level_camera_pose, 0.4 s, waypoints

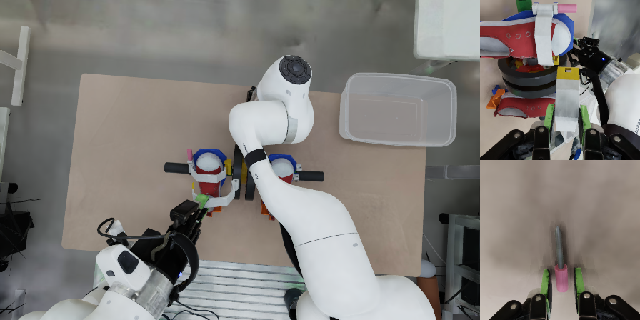R 37 803 181, -21 98 -6, 27 -1 -96, 26. L -81 521 -71, 36 70 62, 5 -68 74, 26. Camera 819, 0 100 5, 100 0 0
R509701295479598494527499404026 L480630232536570562505432574026

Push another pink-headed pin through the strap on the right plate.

R509700295479597494527500404000 L480630232536570562505432574000
